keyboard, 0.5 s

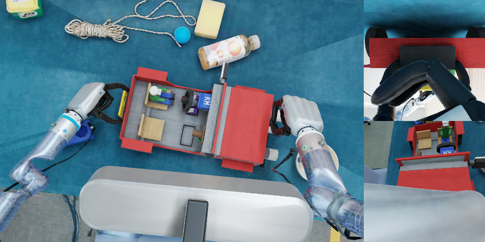R 217 905 150, -71 71 -4, 14 20 97, 0, tips -24 101 99, -48 105 127, -53 87 95, -55 85 65, -70 83 53. L -166 1037 218, 92 34 -18, 20 0 98, 80, tips 28 86 133, 44 150 141, 38 76 82, 48 74 63, 62 70 51. Camera 1112, 0 99 17, 100 0 0

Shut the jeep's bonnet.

R> d2 f2 w3 j1 L> x45
